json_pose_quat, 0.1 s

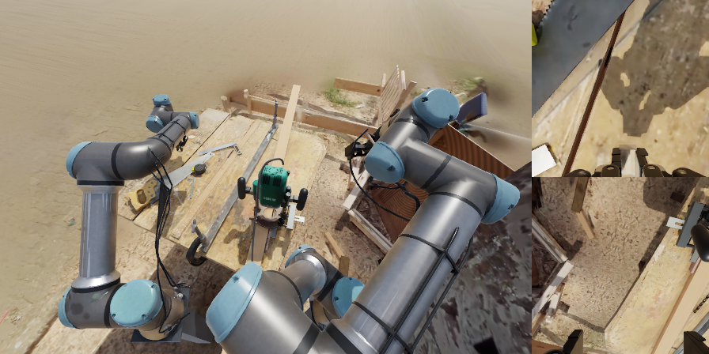R 372 -368 427, 46 0 -89, 0 100 0, 87. L 811 428 50, 0 0 -100, 6 100 0, 15. Camera -127 -39 923, 64 -2 -77, -1 -100 2
{"right": {"position": [0.372, -0.368, 0.427], "rotation": [0.235, 0.000, 0.972, 0.002], "gripper": 0.087}, "left": {"position": [0.811, 0.428, 0.050], "rotation": [0.000, 0.033, 0.999, -0.002], "gripper": 0.015}}

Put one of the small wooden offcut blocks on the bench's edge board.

{"right": {"gripper": 0.088}, "left": {"position": [0.832, 0.441, 0.039], "rotation": [0.000, 0.043, 0.999, -0.001], "gripper": 0.000}}
